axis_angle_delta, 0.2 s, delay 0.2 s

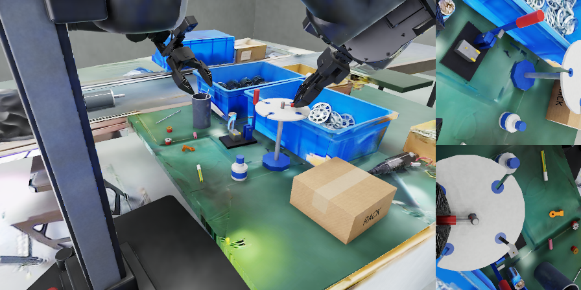R 386 -133 211, -19 51 -84, 68 69 27, 11. L 273 166 178, 23 -67 -71, -95 -32 0, 92. Camera -246 -626 523, 51 70 -50, 81 -59 0

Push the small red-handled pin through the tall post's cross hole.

right position: -1.0 1.0 -0.1; rotation: 0.72 0.17 -0.67 0.1; gripper: 0.9
left position: 0.0 0.0 0.0
